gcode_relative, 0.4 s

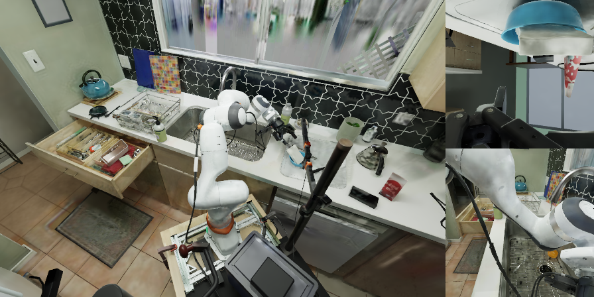R 186 -565 365, -89 -19 -41, 21 -98 0, 88. Camera -439 200 1169, 65 -32 -69, -44 -90 1

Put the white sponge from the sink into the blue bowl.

G91 G1 X20.2 Y4.5 Z13.6
